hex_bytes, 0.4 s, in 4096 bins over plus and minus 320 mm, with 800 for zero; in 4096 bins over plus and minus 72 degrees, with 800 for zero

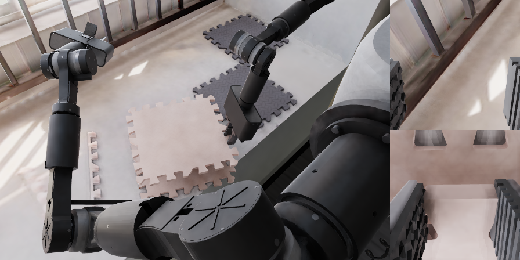R 107 728 577, -22 97 -6, 26 0 -97, 25. L -290 528 790, 6 37 93, 94 30 -18, 39. Camera 832, 0 77 64, 100 0 0

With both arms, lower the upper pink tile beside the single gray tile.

7926FB7EB81F7E39ACFFF80080080080080080083A
